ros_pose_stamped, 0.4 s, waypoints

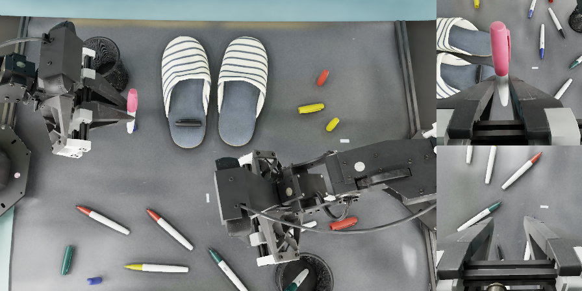R -101 -42 189, -16 55 -82, 98 18 -7, 32. L 50 124 239, 3 -77 -63, -100 -8 5, 10. Camera -159 -21 784, 28 1 -96, 2 -100 -1
right_pose: {position: {x: -0.1008, y: -0.0415, z: 0.1891}, orientation: {x: -0.619, y: -0.725, z: -0.166, w: 0.253}}
right_gripper: {position: 0.0319}
left_pose: {position: {x: 0.0498, y: 0.1240, z: 0.2387}, orientation: {x: 0.672, y: -0.605, z: 0.298, w: 0.307}}
left_gripper: {position: 0.0100}

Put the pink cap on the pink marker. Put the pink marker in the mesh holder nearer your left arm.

right_pose: {position: {x: -0.0758, y: -0.0333, z: 0.1333}, orientation: {x: -0.684, y: -0.724, z: -0.021, w: 0.080}}
right_gripper: {position: 0.0320}
left_pose: {position: {x: 0.1726, y: 0.1834, z: 0.2216}, orientation: {x: 0.807, y: -0.468, z: 0.296, w: 0.203}}
left_gripper: {position: 0.0000}
